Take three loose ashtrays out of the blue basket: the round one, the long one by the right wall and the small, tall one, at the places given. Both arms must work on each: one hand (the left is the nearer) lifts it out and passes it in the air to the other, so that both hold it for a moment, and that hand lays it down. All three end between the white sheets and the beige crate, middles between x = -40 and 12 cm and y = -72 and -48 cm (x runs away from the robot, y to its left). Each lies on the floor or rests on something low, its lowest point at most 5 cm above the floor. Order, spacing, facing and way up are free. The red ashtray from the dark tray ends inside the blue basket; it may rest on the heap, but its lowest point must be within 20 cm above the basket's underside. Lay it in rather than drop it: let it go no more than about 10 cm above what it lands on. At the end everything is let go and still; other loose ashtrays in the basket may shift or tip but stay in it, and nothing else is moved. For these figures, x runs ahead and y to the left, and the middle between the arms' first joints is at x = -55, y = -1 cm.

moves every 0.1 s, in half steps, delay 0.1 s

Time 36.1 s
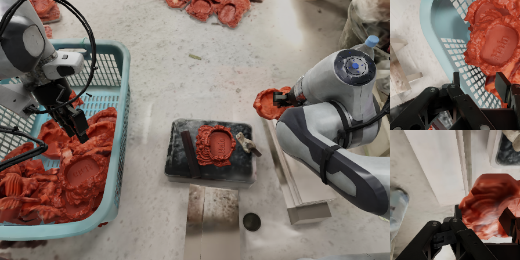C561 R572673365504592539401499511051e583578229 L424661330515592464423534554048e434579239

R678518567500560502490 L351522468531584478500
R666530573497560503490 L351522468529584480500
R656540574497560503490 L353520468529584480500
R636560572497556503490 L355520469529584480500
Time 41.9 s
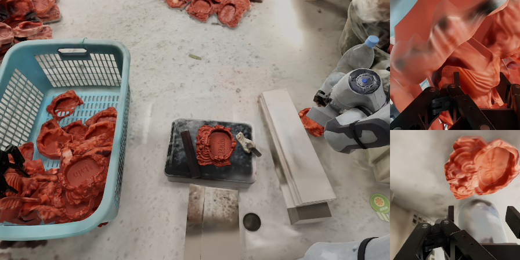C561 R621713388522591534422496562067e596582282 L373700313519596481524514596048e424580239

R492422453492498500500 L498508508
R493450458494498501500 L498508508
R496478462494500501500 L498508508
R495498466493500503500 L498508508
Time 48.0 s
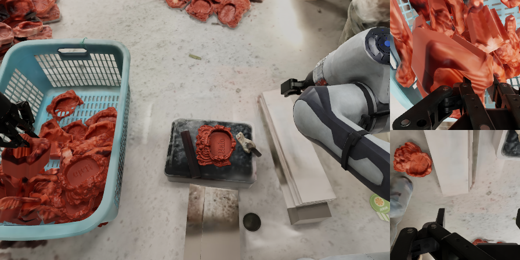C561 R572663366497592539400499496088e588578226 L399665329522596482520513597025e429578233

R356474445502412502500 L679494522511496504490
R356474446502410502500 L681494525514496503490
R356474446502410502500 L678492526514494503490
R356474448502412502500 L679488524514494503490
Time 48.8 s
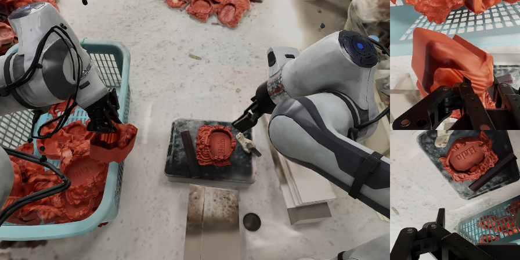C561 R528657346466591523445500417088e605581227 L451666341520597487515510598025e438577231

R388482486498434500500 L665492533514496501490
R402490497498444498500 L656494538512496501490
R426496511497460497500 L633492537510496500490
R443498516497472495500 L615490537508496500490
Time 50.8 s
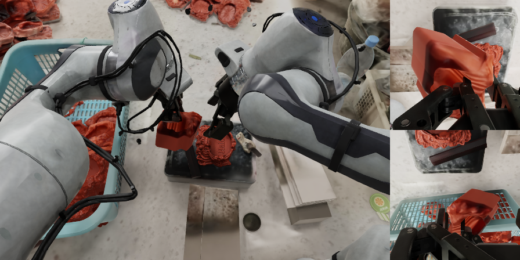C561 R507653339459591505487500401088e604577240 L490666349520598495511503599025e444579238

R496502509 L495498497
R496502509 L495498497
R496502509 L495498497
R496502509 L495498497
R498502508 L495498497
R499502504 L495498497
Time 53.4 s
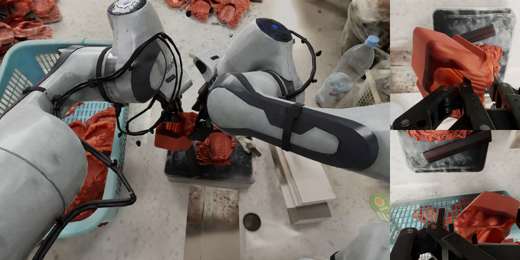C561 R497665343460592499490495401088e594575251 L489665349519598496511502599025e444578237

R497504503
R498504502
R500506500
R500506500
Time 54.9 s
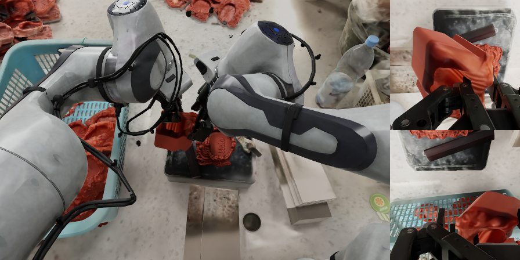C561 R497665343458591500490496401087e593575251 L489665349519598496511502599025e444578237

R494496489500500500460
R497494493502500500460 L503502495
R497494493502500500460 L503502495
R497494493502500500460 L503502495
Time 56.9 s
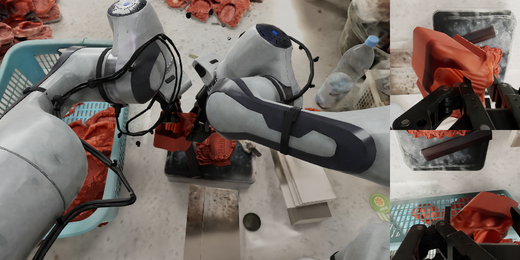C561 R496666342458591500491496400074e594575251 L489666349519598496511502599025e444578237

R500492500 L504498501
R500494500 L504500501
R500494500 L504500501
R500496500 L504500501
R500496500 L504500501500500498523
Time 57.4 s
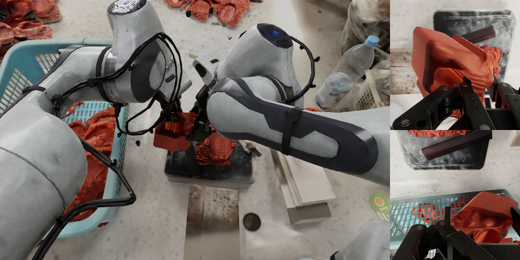C561 R496665342458591500491496400074e594575251 L489665349519598496511502599025e444578237

R498496500 L504500501500500498523
R500496500 L504500501500500498523
R502496498 L503500503500500498515
R508498500 L499502504
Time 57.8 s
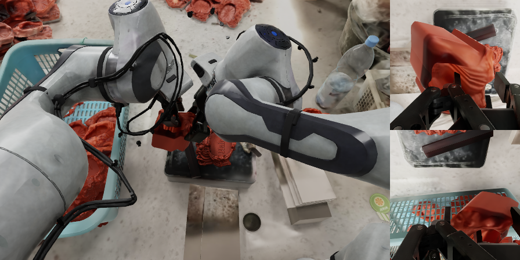C561 R495665341458591501492497400074e594575251 L490665348519598496512502599047e444578237

R512500503 L497502503
R514500503 L495502503
R514502503 L495502503
R514502503 L495502503
R514502503 L495502505
R514502503 L495502505
R514502503 L495502505
R514502503 L495502505
R512502503 L495502505
R518514504 L491486504
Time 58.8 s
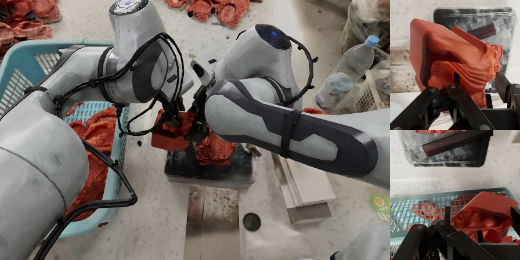C561 R495665342458591501491497400074e594575250 L490665348519598496511502599048e444578237

R520524502 L489470506
R532532503496506499490 L481454504
R542534505498510500490 L475442503
R575526512496526499490 L445452498
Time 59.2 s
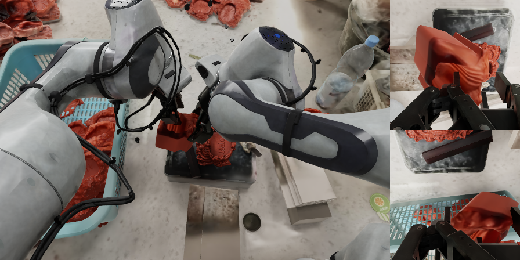C561 R498668342458591501489495401074e595575250 L489662349520598496511502599048e444578237

R603516514494542501490 L417466496502500502500
R642506514491562502490 L371488493
R669502514492574500490 L339504488501502504500
R686500511490580500490 L317516483
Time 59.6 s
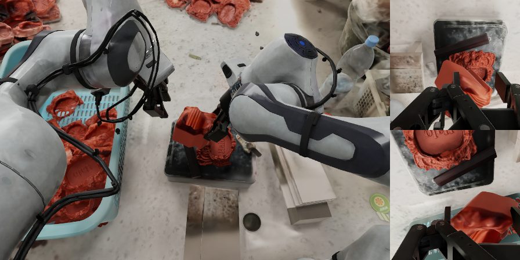C561 R513671346459591505467490406074e598576245 L478657351520598496509502600048e442578236

R688502510490582500490 L310522478503502507500
R686502509490584500490 L311524476503504507500
R684504511490584498490 L313522474503504507500
R681506512488584497490 L315522476502504509500
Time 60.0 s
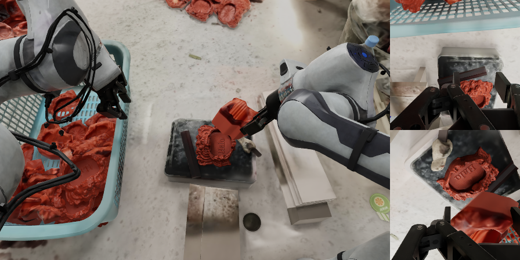C561 R541672349463591516431484430074e604579231 L450660351520598497508502600048e438578234

R681506514486582497490 L314522478502504509500
R681506514486582497490 L316524479502504511500
R681506514484582497490 L315526483502506511500
R683506515484584497490 L331536486502506511500
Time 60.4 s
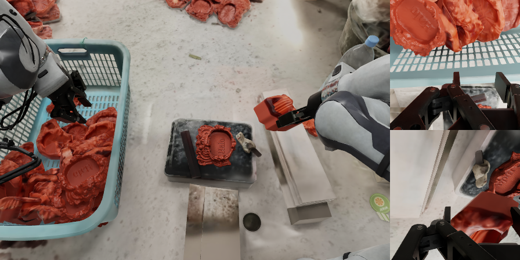C561 R569673351471593524408480468074e601581221 L423663350519598498508500600048e434578234

R683506515482584496490 L344546493500506510500
R680510518482584496490 L371566501500506510500
R679514522480584496490 L388580509500506510500
R667526530480582496490 L422604510500506510500
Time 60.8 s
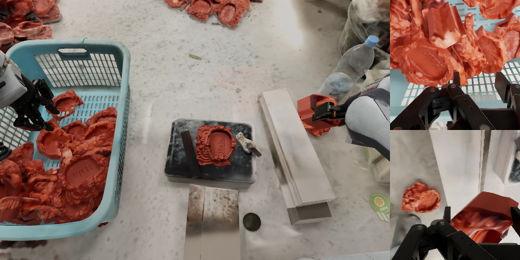C561 R595674352482594529403478512074e594581220 L402668347518598499508500600048e430579237

R658540536478582495490 L449622509500506508500
R641560539480570496490 L474626507500506508500
R626578541480560496490 L489620502501504506500
R604602539485536495490 L496590499501504504500
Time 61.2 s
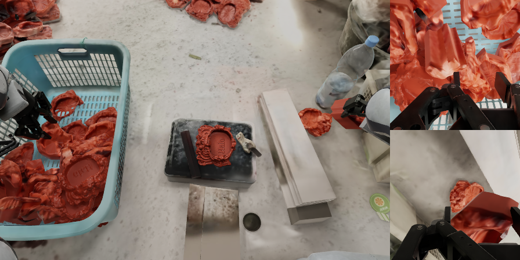C561 R616678353492596527417478551074e589578228 L394684348516599498508501600048e428581243

R590618538489520494490 L502564498503504503500
R564640534491508494490 L504534501503504503500
R544656532495502497490 L504516501506506501500
R522666529 L502506502506506501500
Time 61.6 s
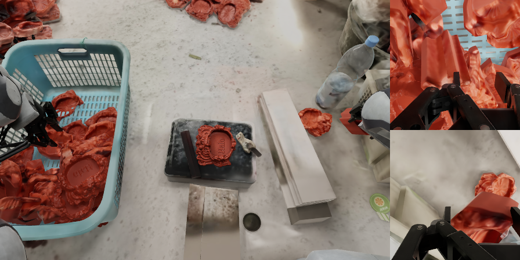C561 R628694356497597524425482563074e591575244 L394694348515599497508502600048e427583247

R511672525497494497490 L502506502504504501500
R510652519495494495490 L502506500
R513630517495494495490 L502506500
R515602517495494495490 L502506500
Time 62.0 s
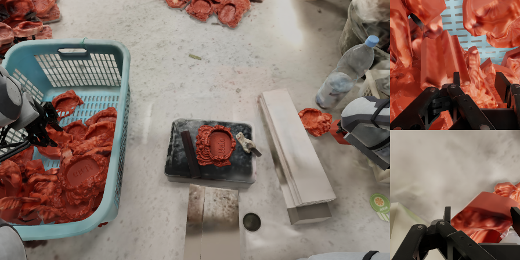C561 R628716357496597524425481564074e593577265 L394694348515599497508502600048e427583247

R514580521497494495490 L502506500
R513566523499494496490 L502506500
R510562521499494496490 L502506500
R513558517499494496490 L502504500
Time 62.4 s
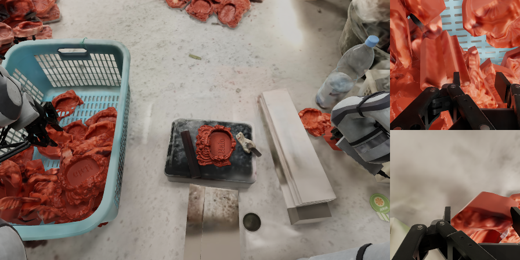C561 R628727358496597523425482564074e593580278 L394694348514599497509502600048e427583247

R514554513499494496490
R515542514499494496490
R514532513499494496490
R514522513499494496490
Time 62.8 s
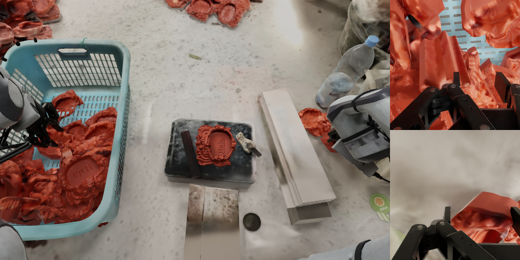C561 R628732358496597523425482564074e593582283 L394695348514599498509501600048e427583247

R512518513
R510516510
R510516510
R509516508
R509516508
R509516508
R509516508
R509516508
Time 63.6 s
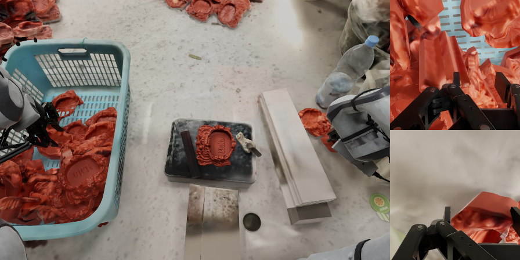C561 R629732359497597523425483563074e593583285 L394695348514599498510501600048e427583247

R509516508
R509514508
R507510506
R503504503
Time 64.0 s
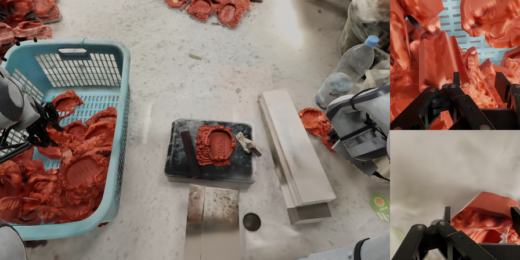C561 R630734360498597522423484562074e593584286 L394695348514599498510501600048e427583247

hold
R499502496
R499502496
R499502496
R499502496
R499502496
R499502496
R499502496
R499502496
R499502496
R499502496500500502514 L489514502500500500493
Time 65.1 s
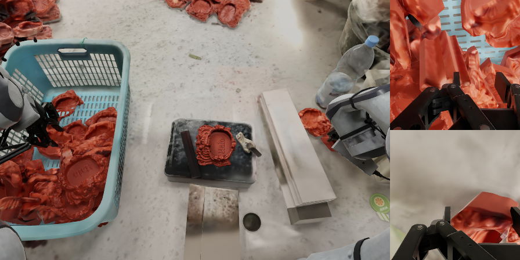C561 R630734360498597523423484562074e593584287 L394695348514599498510501600048e428583247

R499502496500500502514 L481528504500500500493
R499502496500500502514 L479548504500498500494
R497502497500500502508 L478566506
R497484497 L482576506
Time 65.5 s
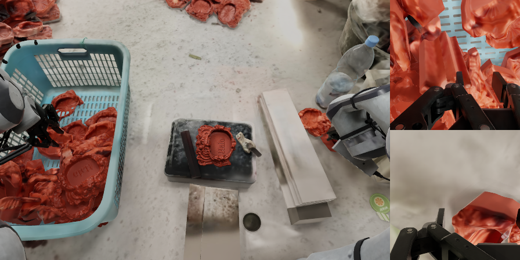C561 R631734360498597522423484562088e593584287 L394697348514599499509500600041e427583247

R494468499 L488580508
R495444495 L492572510
R493422492 L494562511
R484400490 L496550511
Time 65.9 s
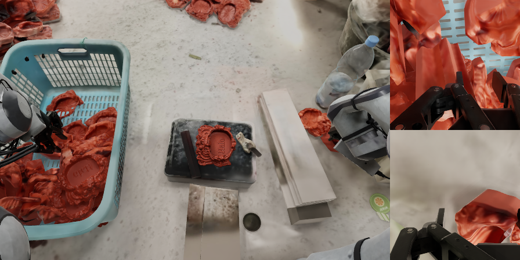C561 R632733360499598522422485561088e594583286 L393706347514599499509500600041e427585251

R473386484 L497544512
R464370478 L498534508
R458360475501504504500 L501528506
R459366473501504504500 L501524506
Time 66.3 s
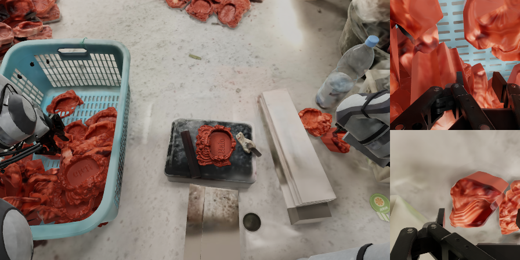C561 R633719361499598521422486561088e594579274 L393709348514599499509500600041e426586252

R461378471 L501522506
R472408469 L501522506
R480434471 L501522506
R485462474 L501522506
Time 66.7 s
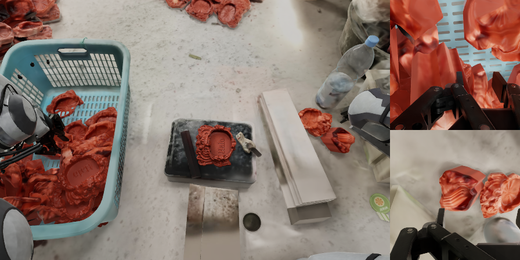C561 R629703361497597523423483561088e593575258 L393709348513599499509500600041e426586253

R487480477 L501522504
R488490479 L503518505
R488492479 L503512505
R490492479 L505508505
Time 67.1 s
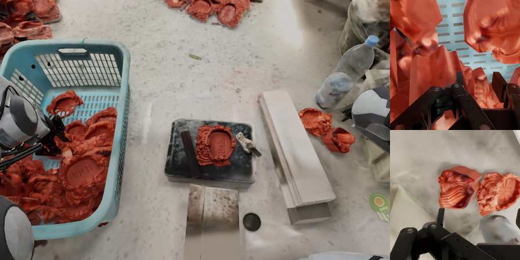C561 R628701360497597523423483561088e593575254 L392711348513599499509500600041e426586254

R492492480 L505508505
R492490480 L505508505
R492490482 L505508505
R492490482 L505508505
R492490482 L505508505
R492490482 L505506505
R492490482 L505506503
R492490482 L505506503
R493490486 L505506503
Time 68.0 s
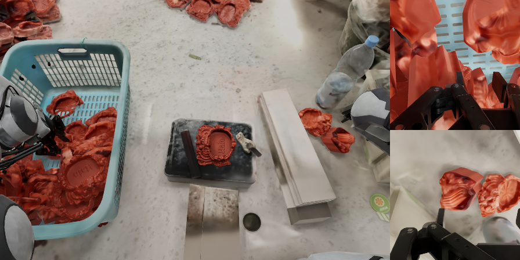C561 R628701359498598522423484562088e593575253 L392711348514599499509500600041e426587254

R494492490 L503506503
R497494493 L503506503
R499498496 L504506501
L504506501
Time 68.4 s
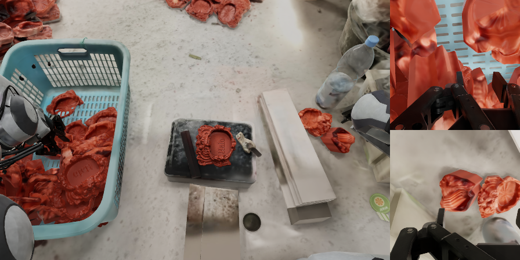C561 R627700358497597522423484562088e593575251 L392711348514599499509500600041e426587254

L504506501
L504506501
L504508501498500500460
L504508501498500500460
L504508501498500500460
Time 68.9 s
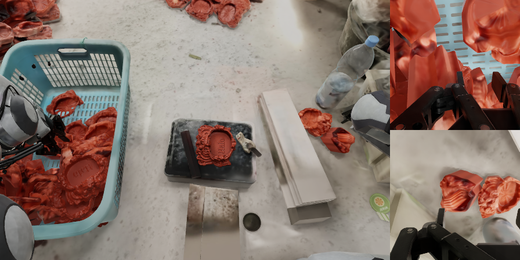C561 R627700358498598522423484562088e593575251 L393711348514599499509500600033e426587254

L500506500498500500475
L498506498498500500475
L497506497498500500475
L497506497
L497506497
L492502509
L488496518
R494486499 L481488531
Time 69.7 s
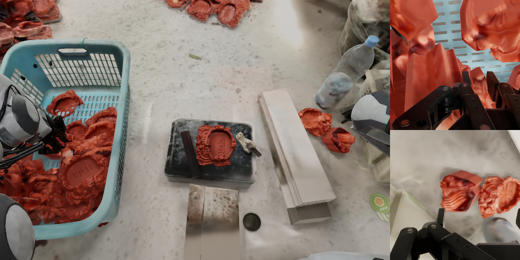C561 R627700358498598522423484562088e593575250 L393712349514599499509500600026e426587255

R488470497 L473482539
R471434494 L468470546
R457402493 L463458547
R439370489 L465438539
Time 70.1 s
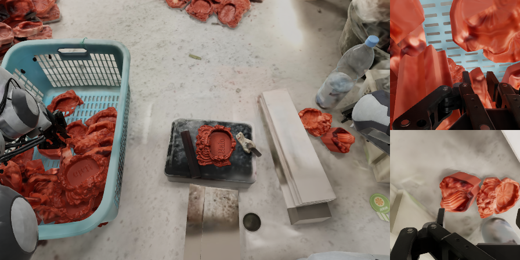C561 R625696357498598521423485563088e592575246 L393711353515599498510501599025e425589257

R427350486 L467420530
R409356485504488499500 L472390516
R397372484504478499500 L474366509
R380404486505452497500 L480338498
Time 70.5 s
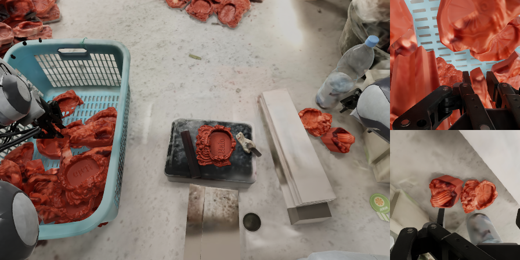C561 R614676354498598521422485561088e589577230 L391703359516599498511500599025e424590258

R367430490505432497500 L486316491501496506490
R350452494507414497500 L498308483498494508490
R340466494507406497500 L505312477498494510490
R332472492507404497500 L532342474498498510490
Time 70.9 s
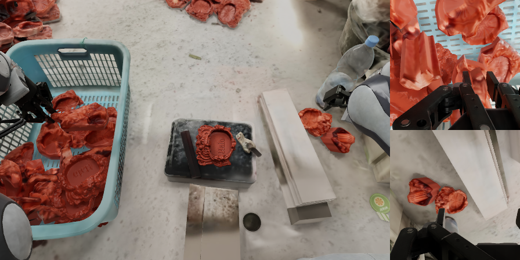C561 R596665351495597522407487534088e590581218 L392682360518598499511499599025e425587254

R324476489507402497500 L553374474498502510490
R321474486506402499500 L586416473498508510490
R319474486504402501500 L608444472497510512490
R317470485503402503500 L626466468497512512490
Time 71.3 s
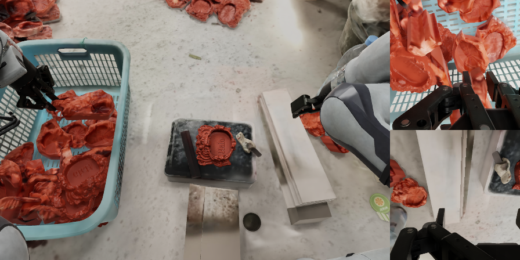C561 R573662348490597521401492489088e597583217 L404666360519598498515499599025e428583248

R317468487502402502500 L637478462499512512490
R314466491502402502500 L638482458500512510490
R313470494500402502500 L634482459504512511490
R310474498498400500500 L630480465505512513490
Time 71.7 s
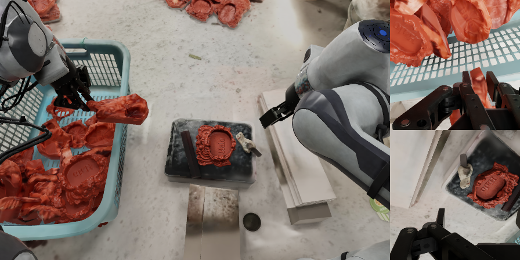C561 R550658344484597518417497445088e602582221 L429665358519598494525501597025e434581244

R307478501496400499500 L630482469505512513490
R313482505497406497500 L629482471508512512490
R319484506497412497500 L628482474508512512490
R339488506494424499500 L622484477508512512490
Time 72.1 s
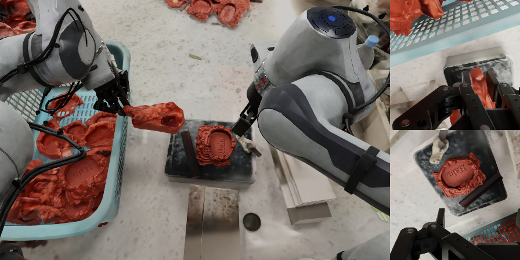C561 R527653341481597513450502414088e602579231 L455666355518598491535502594025e438580242

R358490506494434501500 L615482480508512512490
R386494506493448503500 L593482485508508512490
R408498507493460503500 L573484493510506512490
R431500506493472505500 L543484501510502510490
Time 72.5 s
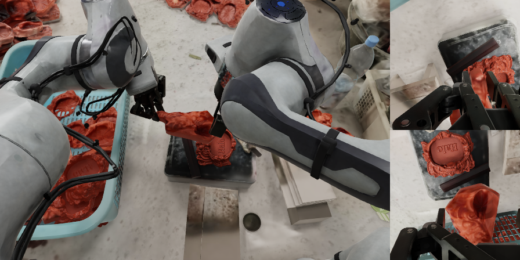C561 R512651340482598508477504403088e597576240 L477666351517598490543502590025e442580241

R446502505492482507500 L521484507510500510490
R454502504492486507500 L497486512508498510490
R458504503490488506500 L483486515508496510490
R458504503490490506500 L476486517508494510490
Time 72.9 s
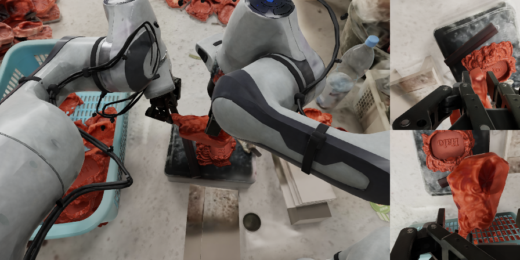C561 R510651341483598507482504402088e596576242 L485666349517598490546501589025e444580241

R458504503490490506500 L474486517508494510490
R458506505492490509500 L474486517508494510490
R456506505492490509500 L474486517508494510490
R458506505492490509500 L474486517508494510490
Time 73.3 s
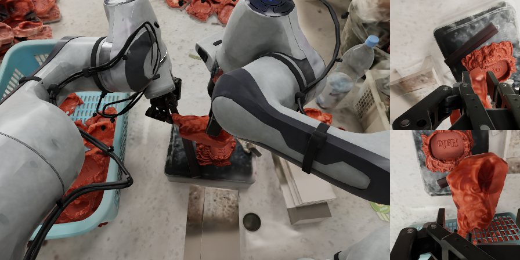C561 R510651340483598507482504402088e596576242 L485666349517598490546502589025e444580241

R458508505492490507500 L474486517508494510490
R458508505492492507500 L479486514507494508490
R458508505492492507500 L486486507505496505490
R458508505492492507500 L491488502
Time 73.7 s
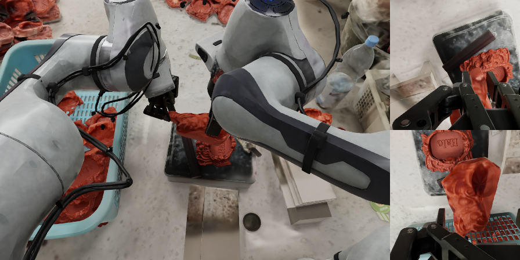C561 R510651340483598507483504402088e595576242 L482665351514599492544501590025e444580241

R458508505492492507500 L494490499
R458508505492492507500 L497492497
R461508508492492507500 L497492497
R472508508495494503500 L497492497
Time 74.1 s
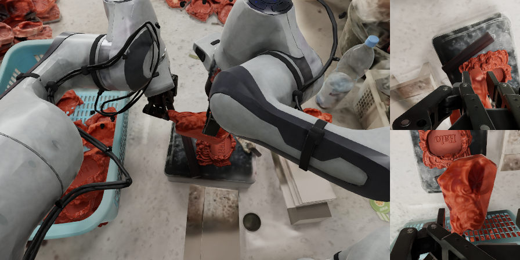C561 R507651340481598505484502401088e595575243 L482665352513599493544501590025e444580241

R484506507 L497492497
R493502505 L497492497
L499494496
L499494496
